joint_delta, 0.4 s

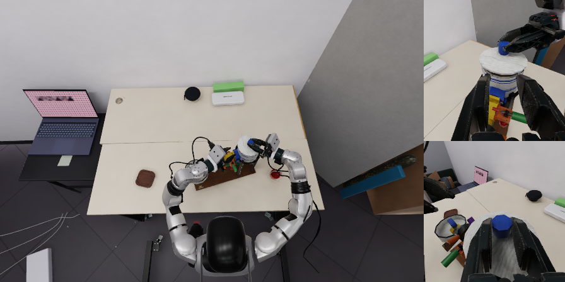R joints -87 -68 44 30 76 35 51, 397 -123 316, 53 83 -15, 83 -55 -9, 22. L joints -87 36 -14 1 -87 72 13, 350 -36 328, 56 -79 -26, -81 -58 1, 30. Camera 20 39 1116, 44 0 -90, -2 -100 -1

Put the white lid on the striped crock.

R526497498485504479494488 L500500500500500500500501
